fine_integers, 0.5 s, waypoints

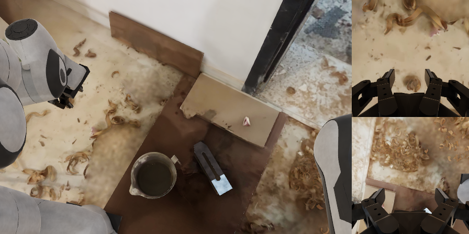R 295 -339 260, 0 0 -100, -100 0 0, 85. L 366 384 77, -2 -4 -100, -99 17 1, 52. Camera 59 -19 946, 34 8 -94, 24 -97 0
29477,-33902,25952,-22201,22213,43,8457,36614,38408,7741,19984,-23736,245,5170

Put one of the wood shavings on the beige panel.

29465,-33930,25944,-22188,22226,47,8491,36210,43720,4844,20221,-24099,-2,5168
